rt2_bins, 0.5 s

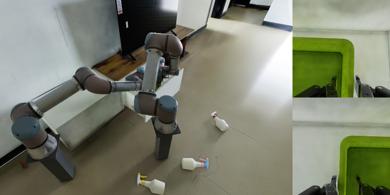R 632 -527 240, 0 1 -100, -62 78 1, 36. L 490 -345 239, -9 -8 -99, -62 78 0, 36. Camera -603 -117 1314, 70 -16 -69, -22 -98 0

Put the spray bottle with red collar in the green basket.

0 128 128 147 128 128 128 149 129 129 146 128 128 128 151
